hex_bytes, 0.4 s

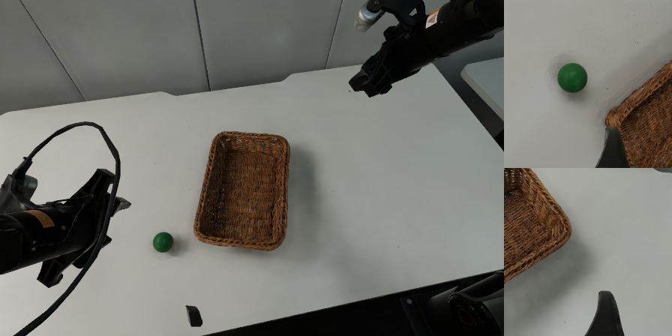R 195 330 404, -31 83 47, 69 -15 71, 56. L -218 427 178, 15 86 49, 51 -49 71, 56. Camera 663, 0 84 54, 100 0 0

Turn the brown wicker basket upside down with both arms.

92476D9FF8DD7B76E47A573186F9028877407317AE
